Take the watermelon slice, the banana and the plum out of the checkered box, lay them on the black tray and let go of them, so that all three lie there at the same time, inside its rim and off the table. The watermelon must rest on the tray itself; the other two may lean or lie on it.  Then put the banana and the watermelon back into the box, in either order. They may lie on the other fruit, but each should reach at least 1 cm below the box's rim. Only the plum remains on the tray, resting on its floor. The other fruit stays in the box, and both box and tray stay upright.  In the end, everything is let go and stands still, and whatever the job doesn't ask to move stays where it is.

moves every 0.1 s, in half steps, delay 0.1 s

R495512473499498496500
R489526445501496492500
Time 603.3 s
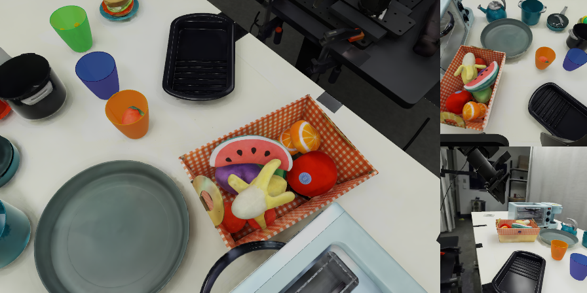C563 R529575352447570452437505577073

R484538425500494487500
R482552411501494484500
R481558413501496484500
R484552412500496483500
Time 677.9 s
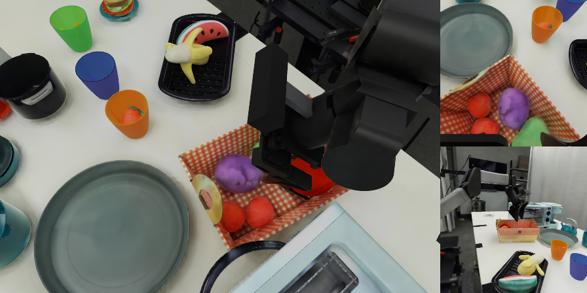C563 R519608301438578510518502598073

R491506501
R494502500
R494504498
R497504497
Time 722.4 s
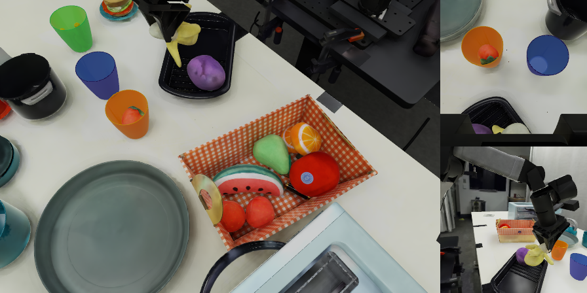C563 R474608369466587464431503573031

R562386432507502486490
R558432444505500485490
R550478473506502483490
R538510507507504481490
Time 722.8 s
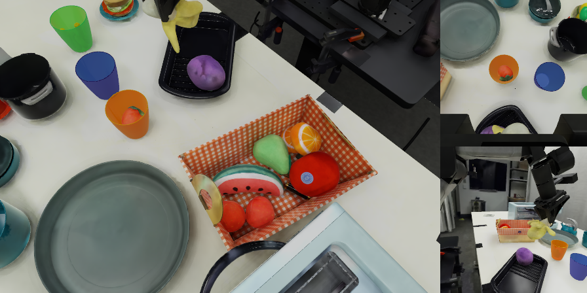C563 R479590356466587463429503571031

R523514521507506486490
R511504517503506491490
R506498513502504494490
R503494510
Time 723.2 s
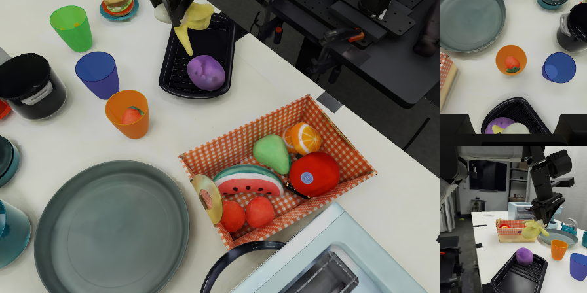C563 R481592358471590466431505572031

R499492504
R498490499
R497494497
R497496497
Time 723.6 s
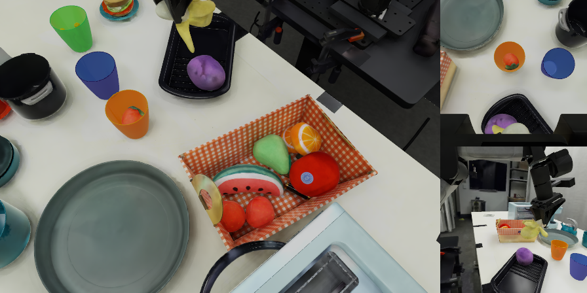C563 R482592360472590467432505573031

hold
hold
hold
hold
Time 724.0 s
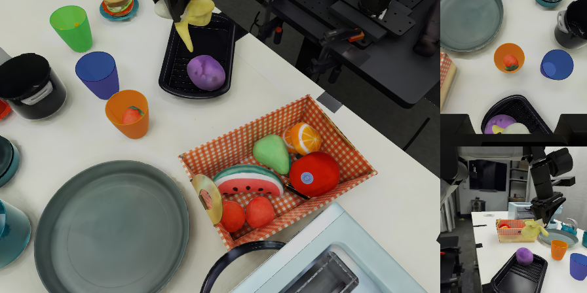C563 R481591360471590467432505573031

hold
R514504471498500499490
R529504447496500499490
R541504425494502498490
R549502407492500499490
R549492403489502502490
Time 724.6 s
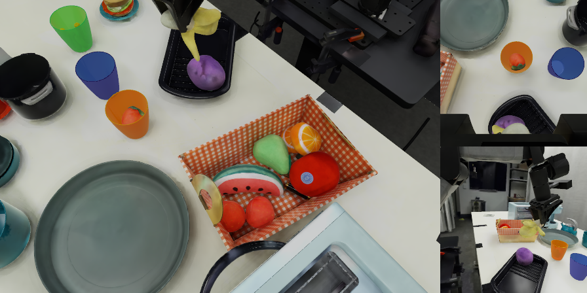C563 R487594352475591467432508573031

R542482409487504506490
R538474414487506508490
R538468416487506508490
R538466414486506510490
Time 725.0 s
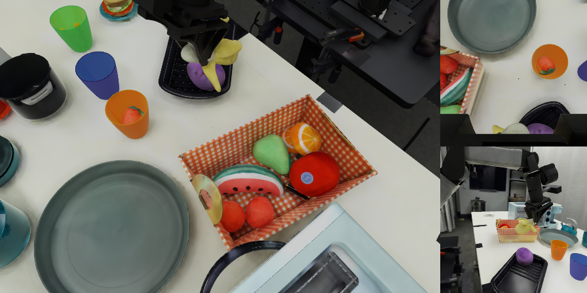C563 R493597340478591465432512573031

R541466413485506507490
R542468411485506507490
R539470412485506507490
R538472409485506507490
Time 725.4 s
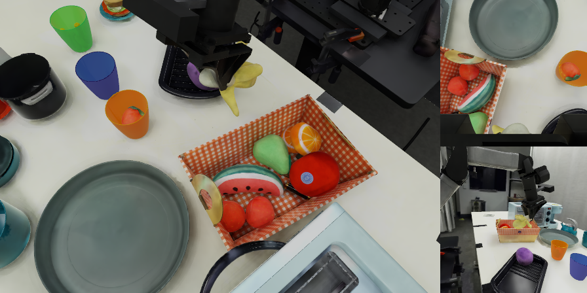C563 R501596327478590462433514573031

R535474406485506507490
R533476406485506507490
R532488403485506506490
R535498406487506502490
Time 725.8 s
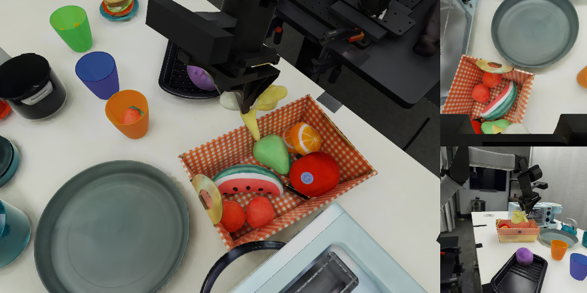C563 R508593314477588458434517573031

R535502406489506502490
R537506407489506502490
R538508408487506502490
R529508428489504502490
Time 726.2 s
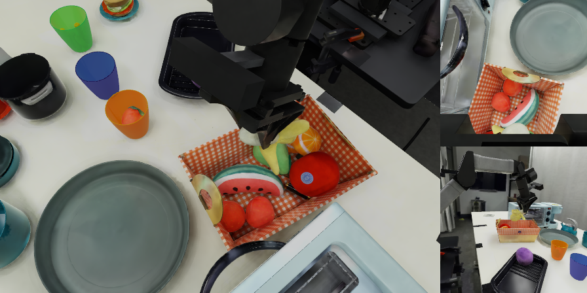C563 R515595301477587456435520573031

R516530448490504503490
R502550465492504504490
R496570475492504504490
R495566483494502504490
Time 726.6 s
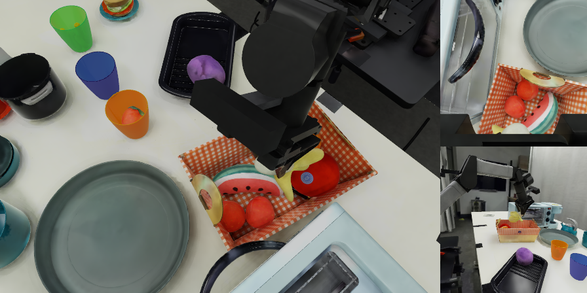C563 R519603294478587455436522573031

R491542482489502509490
R488502475483500511490
R490498480486500510490
R498494487489500507490
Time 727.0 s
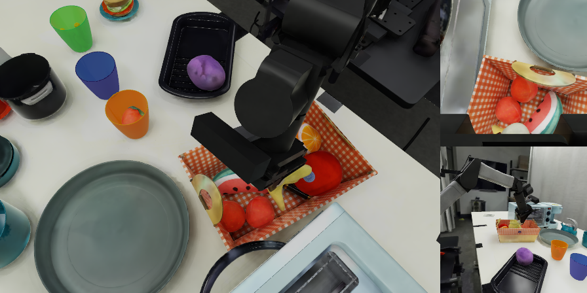C563 R519614294478587456436521574031

R501500490490500505490
R505502493492500504490
R505498498492500504490
R505498498494498504490
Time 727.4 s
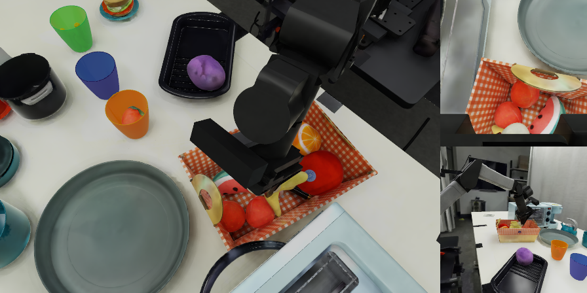C563 R518617292476586454437522574031

R506500500494498504490
R506502500
R508502503
R508502503
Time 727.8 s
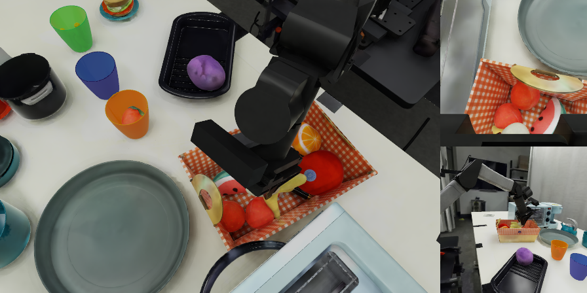C563 R517618292475585453437523574031

R509500503
R509500503
R509500505
R509500505
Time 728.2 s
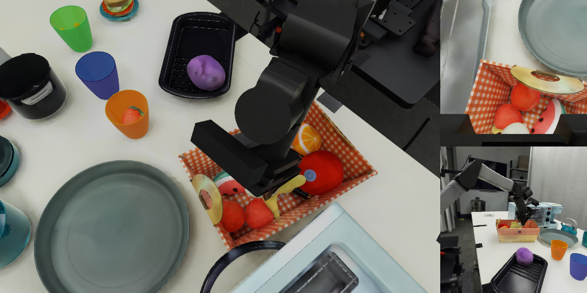C563 R517619292475584452437523574031

R509500505
R509500505
R509500505
R509500503
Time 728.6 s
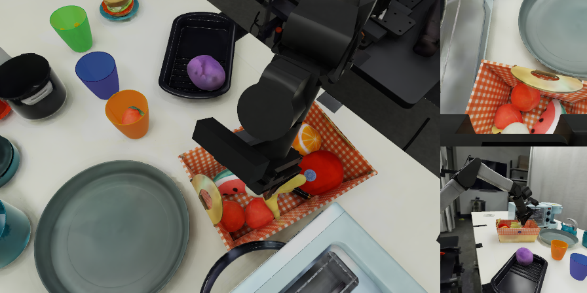C563 R517618292474583451436523573031

R509500505
R507500505
R507502505
R507502505
R507502505
R507502505
R507502505
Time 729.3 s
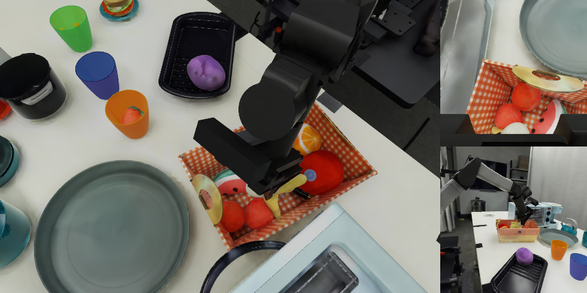C563 R518618292474583451436523573031

R505502504
R502502505
R502500505
R501500504
hold
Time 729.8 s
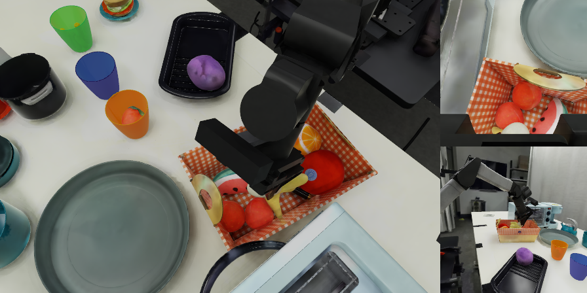C563 R518618292474584451436523573031

hold
R499500502501500498524
R499500502501500498524
R498500499500500500518
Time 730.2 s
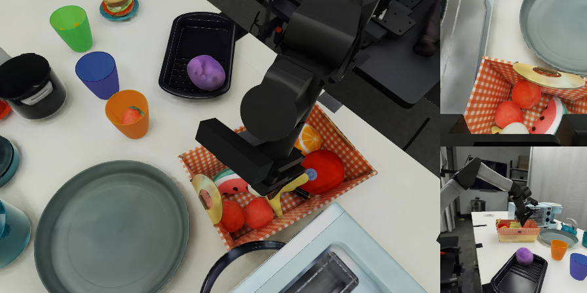C563 R519619293475585453436522573046

R489492488495500502500
R488492485494500504500
R488492485494500504500
R488492485494500504500
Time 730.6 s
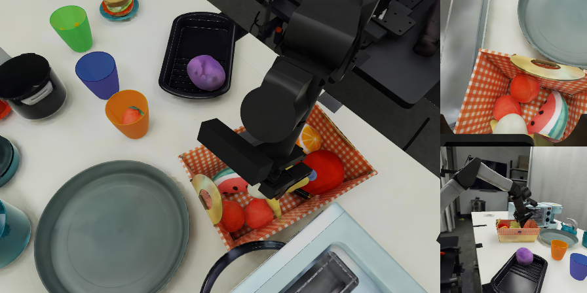C563 R520619294477586455436522574054

R490492486494500504500
R498454499494500504500
R506418515494500504500
R519390536494500504500
R532364555494500504500
R545356573494500504500
R555374585
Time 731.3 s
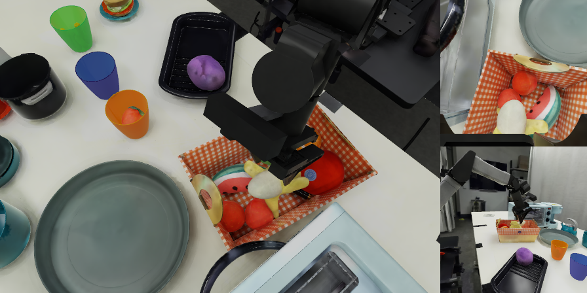C563 R522607298475585453436522573054

R544430568
R527478545
R513510524506500496500
R511522518508500494500
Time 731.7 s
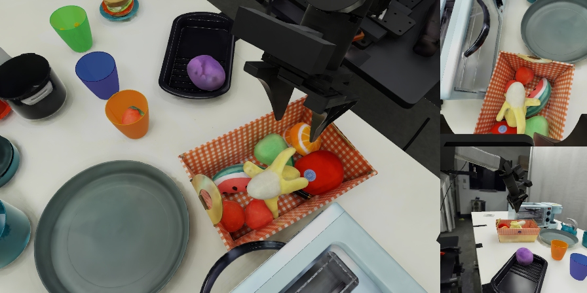C563 R527592305473582450435523572054

R509518518506500496500
R506512513
R503508510
R501498504
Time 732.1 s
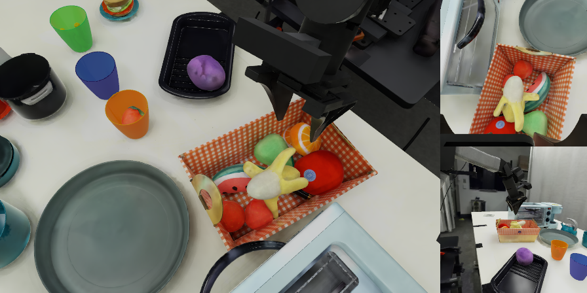C563 R529595307475584453436522573054

R497492501
R497492501
R497492501
R497492501
R498492499
R500492500
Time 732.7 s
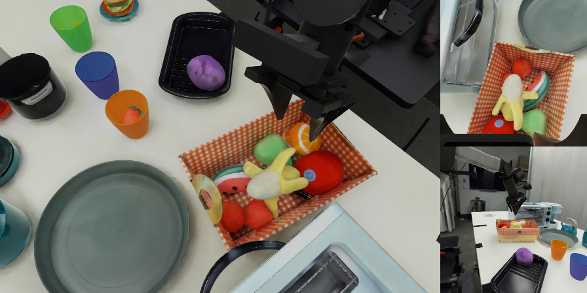C563 R528596307475585453436522573054

R501492498
R501494498
hold
hold
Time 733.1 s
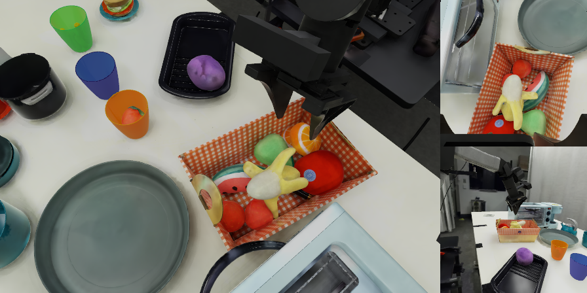C563 R528595307475584452436522573054

hold
hold
hold
hold
